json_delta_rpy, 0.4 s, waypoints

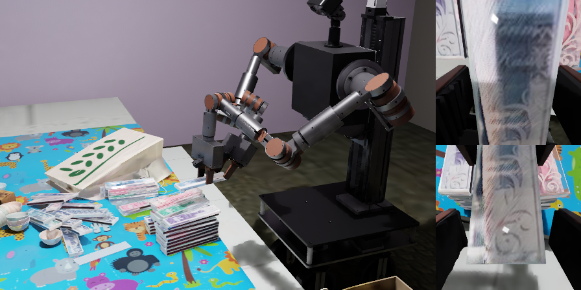R 423 48 203, 62 13 -77, 22 -98 1, 57. L 497 66 200, 9 2 -100, 22 -98 1, 50. Camera 1034 1674 946, -32 -88 -34, -94 34 0

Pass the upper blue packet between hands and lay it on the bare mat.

{"right": {"position": {"x": -7.8, "y": -1.8, "z": 0.7}, "rotation": {"roll": 0.1, "pitch": 0.2, "yaw": 0.3}, "grip": 0.93}, "left": {"position": {"x": -0.3, "y": 0.1, "z": 0.0}, "rotation": {"roll": -0.2, "pitch": 0.1, "yaw": 0.0}, "grip": 0.60}}
